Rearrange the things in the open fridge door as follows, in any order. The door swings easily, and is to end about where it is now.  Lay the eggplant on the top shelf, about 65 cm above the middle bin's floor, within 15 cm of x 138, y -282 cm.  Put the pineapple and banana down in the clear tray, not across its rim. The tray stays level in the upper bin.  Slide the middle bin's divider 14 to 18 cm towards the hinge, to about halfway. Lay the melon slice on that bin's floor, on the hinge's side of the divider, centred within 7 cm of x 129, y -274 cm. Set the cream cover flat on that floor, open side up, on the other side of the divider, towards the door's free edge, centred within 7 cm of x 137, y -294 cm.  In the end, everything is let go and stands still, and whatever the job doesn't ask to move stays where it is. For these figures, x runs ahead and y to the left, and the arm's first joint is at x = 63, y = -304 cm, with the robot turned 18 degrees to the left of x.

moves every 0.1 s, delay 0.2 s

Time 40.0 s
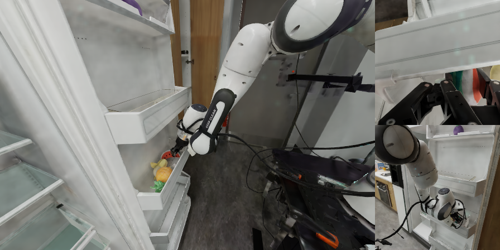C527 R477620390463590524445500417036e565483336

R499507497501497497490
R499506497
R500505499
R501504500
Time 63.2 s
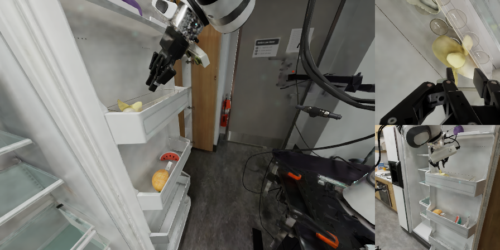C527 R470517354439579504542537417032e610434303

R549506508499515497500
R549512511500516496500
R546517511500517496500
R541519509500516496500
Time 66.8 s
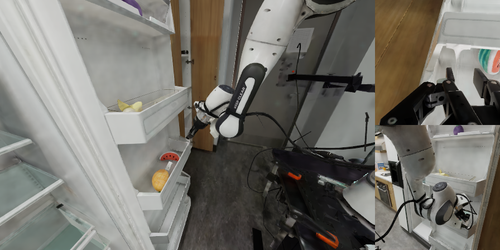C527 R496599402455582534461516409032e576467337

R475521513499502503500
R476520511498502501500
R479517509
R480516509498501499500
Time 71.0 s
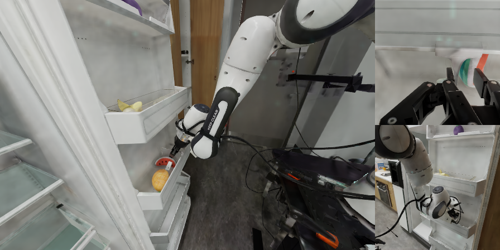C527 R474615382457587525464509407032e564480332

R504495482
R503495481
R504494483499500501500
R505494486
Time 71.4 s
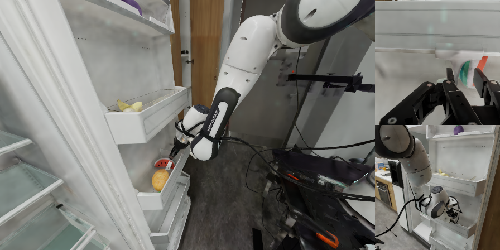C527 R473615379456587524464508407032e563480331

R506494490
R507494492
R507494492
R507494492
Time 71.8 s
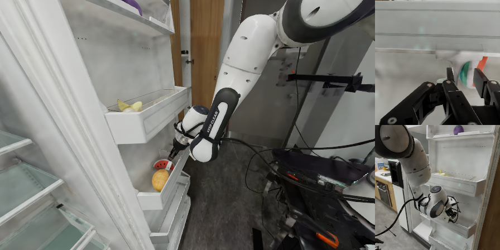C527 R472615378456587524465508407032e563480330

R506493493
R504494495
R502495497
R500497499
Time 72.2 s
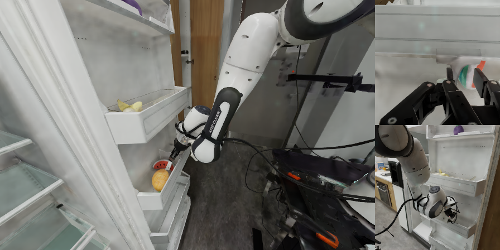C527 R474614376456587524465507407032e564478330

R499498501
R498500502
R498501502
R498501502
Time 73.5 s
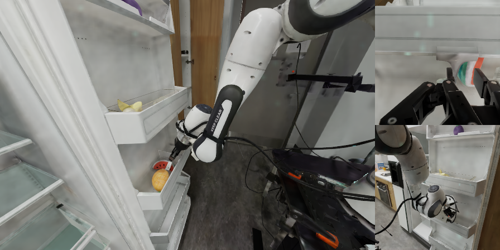C527 R475611376455586524464507407032e566474329

R543440496499502498500
R547431493499502495500
R545423490497500491500
R543419488496499486500
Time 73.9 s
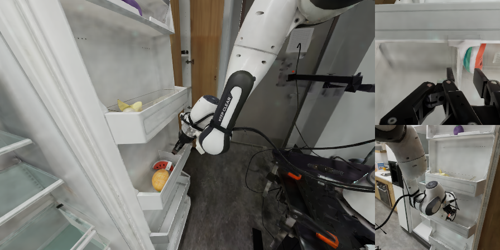C527 R481599377454585526461507408032e572464327

R534439489497499488508
R531438489497498489508
R529439488496497489506
R528433487496497491505
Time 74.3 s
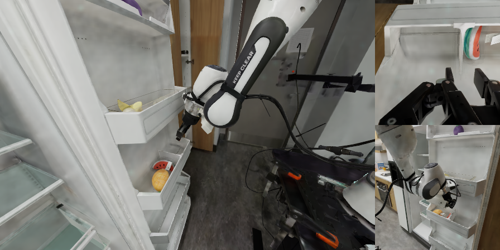C527 R489576375463590524461508408040e587447319

R527424488497496494505
R525419487497496499511
R523419487497496502507
R519420488496496504511
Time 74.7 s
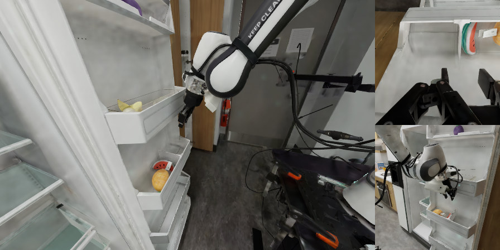C527 R492557374467592522463508408045e599439312

R514421489495495506505
R504423493494495507509
R495424496494494509505
R479442502494494508509
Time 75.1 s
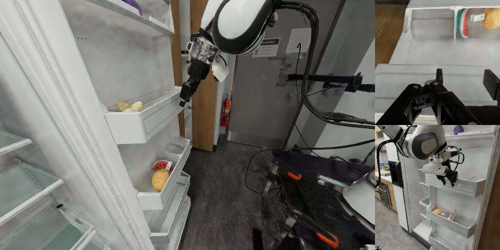C527 R495532373460590519464503407057e613433306

R467460505494493507505
R458477508494494506500
R464491506496494504500
R463504507496495502500
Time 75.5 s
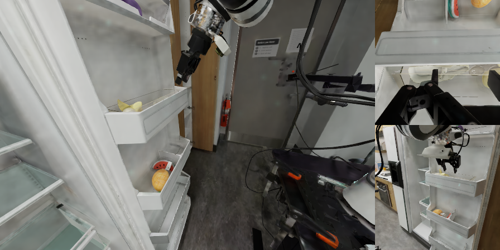C527 R490516374452587513466496406066e617432304

R465512506496495501500
R466514505495495501500
R468513504496495501500
R473510503496496501500
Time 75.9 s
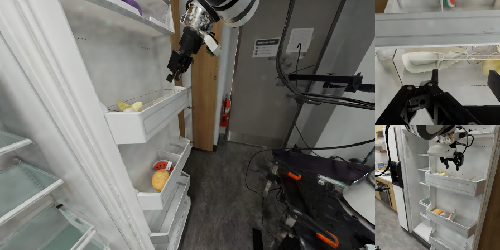C527 R481517377450586510468493406066e610434307

R477508501496496501500
R481507500496496500500
R483507499496495500500
R484507498496495500500
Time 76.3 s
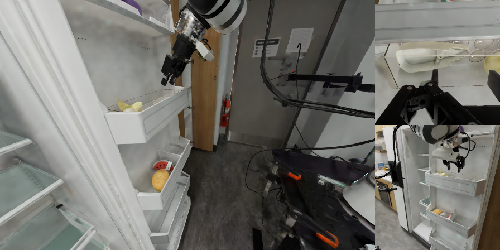C527 R476520378450586508468491406066e605436310

R485507498496495500500
R485508499497496500500
R487506499497496500500
R489504498497496501500
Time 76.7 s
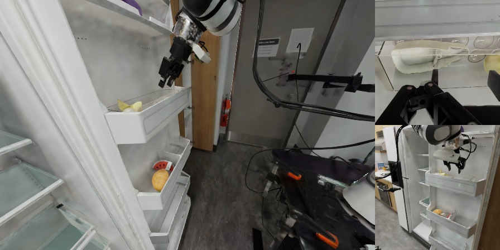C527 R474522378451587506469489406066e602437311

R491503497497496501500
R493501497498496501500
R493501497498496501500
R494501497498497501500
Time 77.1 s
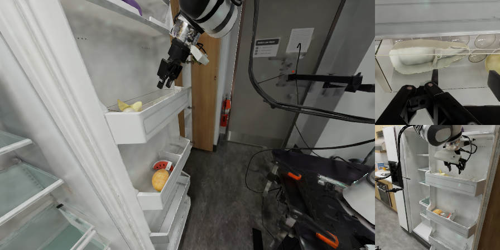C527 R473522378451587506469489406066e601438312

R494501498498497500500
R496502499
R498501500
hold
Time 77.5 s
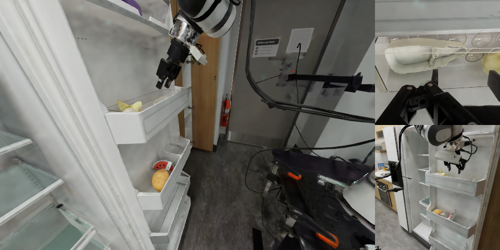C527 R472523377450587502472487405066e600438312

hold
hold
hold
hold
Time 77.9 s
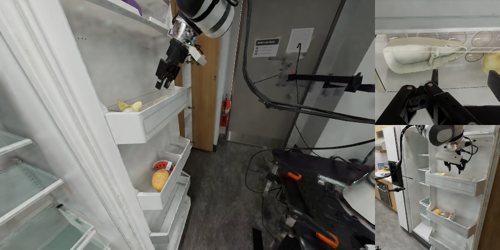C527 R471523378450587502472487405066e599438313

hold
R489504500500501505500
R478509501499502509500
R472522500497501504500
R473533499495499497500
R475536500494499493500
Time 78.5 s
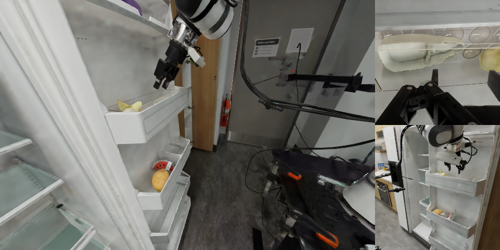C527 R468524376446584500473483405066e597440314

R480526501495499494500
R485521500496500494500
R490517499497501494500
R493516497497501494500
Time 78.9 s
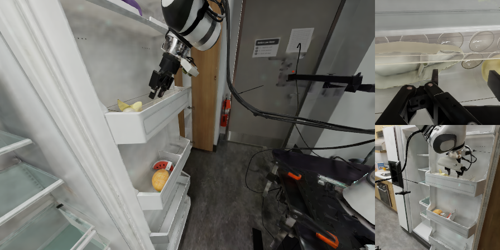C527 R463534375451587493475479405066e590444317

R495514498498502495500
R496513498499502495500
R497512498499502496500
R497511497500502496500
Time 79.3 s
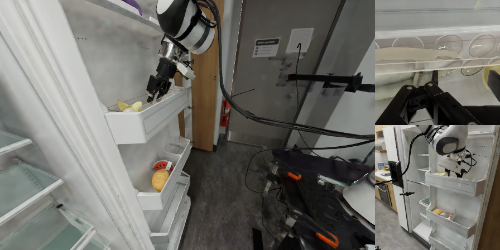C527 R461538374455589490475476406066e587447319

R498510498500502496500
R498510497500502496500
R498510497500502496500
R498508498500502497500
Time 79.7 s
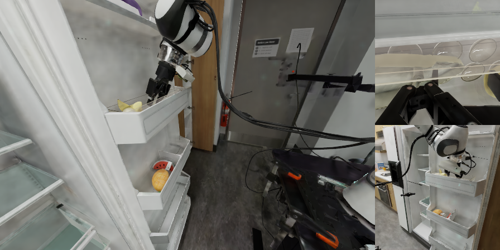C527 R461540373456589488475475407066e586448319

R498506499501502497500
R499504500501502497500
R499503500501502497500
R499503501501502498500
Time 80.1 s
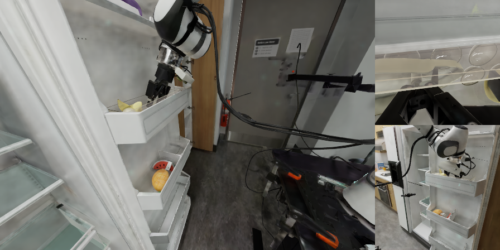C527 R461541372457589487475475407066e585448319

R500503501501502498500
R500503501
R499502500
R499502500
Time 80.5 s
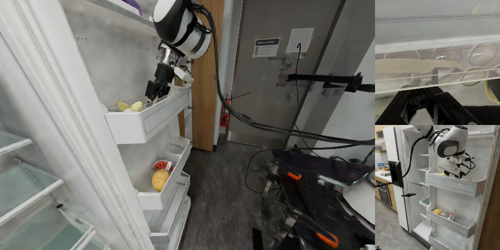C527 R461542372458590488473475407066e585448319

hold
hold
R501502501
R501502501
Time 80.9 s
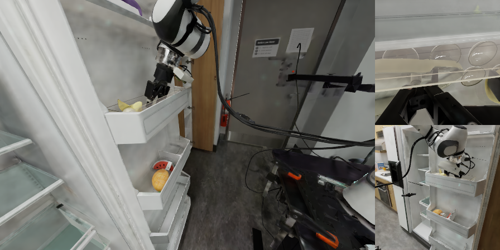C527 R460542372458590489473476407066e584449319

R501502501
R501502501501500500460
R501502501501500500460
R501502501500500500460
R501503499500500500460
R501503498500500499460
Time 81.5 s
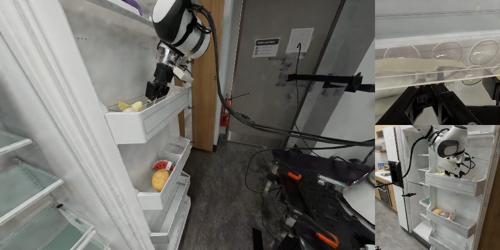C527 R460541373458590489472476407040e584449319

R501502498500500499466
R501502499500500499475
R502501501500500500484
R503500501500500500485
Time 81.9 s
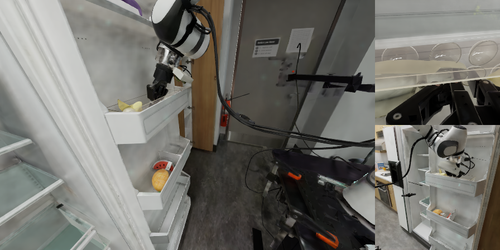C527 R460542372458590489473476407016e584449319

R503500501500500500485
R503500501
R503500501
R503500501
R503500501
R502492501
R502483500500500502490
R502472500501500504490
R501461499502500507490
R500451497503500511490
R500445496504500514490
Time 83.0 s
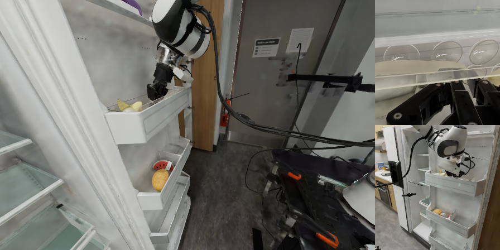C527 R460538374456589491472477407015e586447318

R501449494504499515490
R502455492503498514490
R502467491502498510490
R502477492501498507490
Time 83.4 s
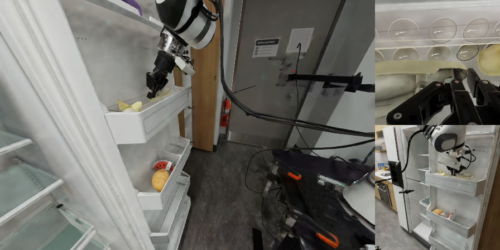C527 R459527374447584494474477406015e590444316

R501483494501499505490
R500485495500499504490
R499485495500499504490
R498484495500499504490
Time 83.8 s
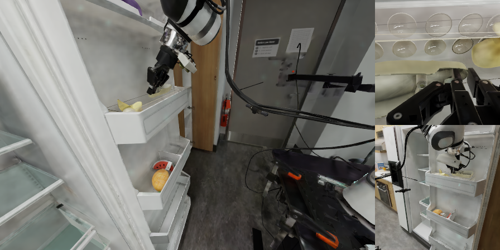C527 R460526374445584495475478406015e592442315

R499486495500499503490
R500490497
R501495498
hold
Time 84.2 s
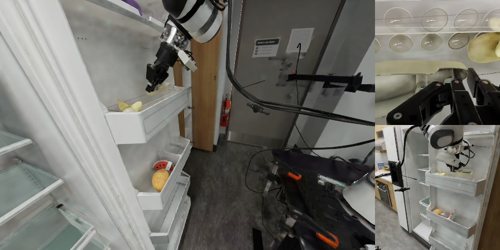C527 R460522372443582494476477406015e594441315

R500502500
R499503501
R499502501
R498501501
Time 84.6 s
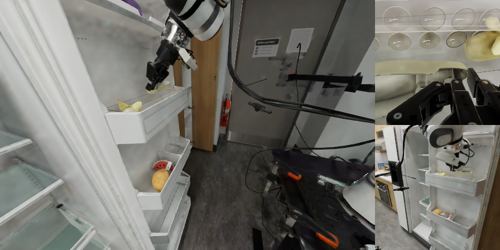C527 R460522372443582494476477406015e594441314

R498501501
R498501501
R498501501
R498501501
R498501501
R516488497503502500490
R534475494507505500490
R549472490508507498490
R559474486507509496490
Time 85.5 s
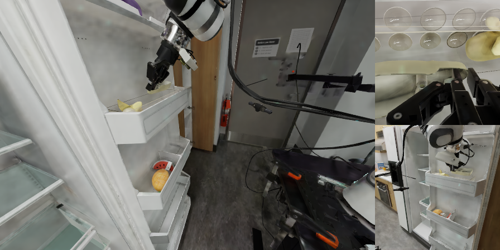C527 R461521373442581496476479405015e597440313

R563478484506510495490
R552487487504508496490
R551496489503509495490
R552504490503510494490
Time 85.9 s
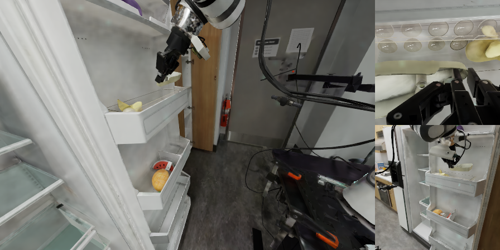C527 R476513370445583506468486406015e609434307

R555508491504512493490
R546506492503510495490
R543513494503510495490
R540521496504511495490
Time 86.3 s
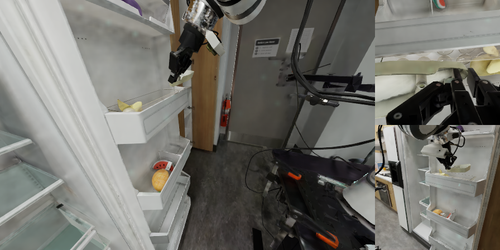C527 R488516368451586513460491409015e618432302

R540529497505512493490
R530523496504509495490
R519526498503508496490
R510530502503507496490
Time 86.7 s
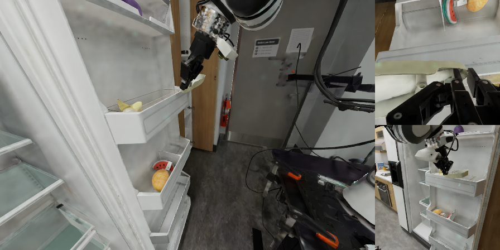C527 R497525367458589519452497412015e621431300

R505538506503507496490
R501532506502506497490
R497536508502506497490
R494538510502505497490
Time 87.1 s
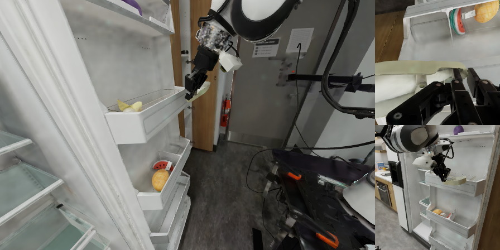C527 R499534367463590523448500415015e619432301

R493542511502505497490
R493534509501505497490
R493536510500505498490
R492536511500505498490
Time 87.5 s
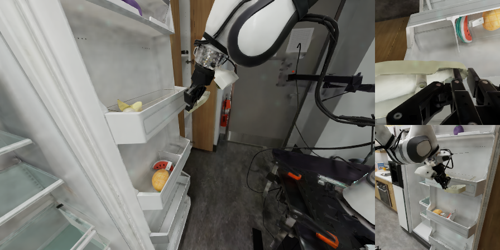C527 R499547369468591525445503417015e611434306

R491540513500504498490
R492533512500504499490
R490535515500504500490
R488537517500504500490
